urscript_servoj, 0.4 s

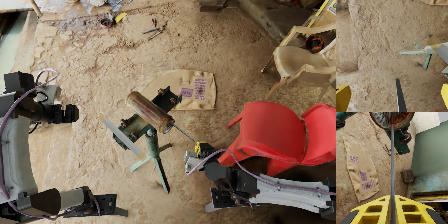R joints 73 31 13 -9 52 -47, 183 -154 857, 91 31 -28, 36 -27 89, 4. L joints 13 78 97 -84 5 11, 272 357 992, 42 0 -91, 1 -100 0, 94. Camera -92 -19 1583, 52 -2 -86, -6 -100 -1
servoj([1.2801, 0.5453, 0.2341, -0.1562, 0.9060, -0.8184]) # right
rq_move(244) # right
servoj([0.2205, 1.3643, 1.6877, -1.4712, 0.0875, 0.1874]) # left
rq_move(0) # left

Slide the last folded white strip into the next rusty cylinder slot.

servoj([1.2349, 0.5588, 0.2154, -0.0525, 0.8304, -0.8821]) # right
rq_move(249) # right
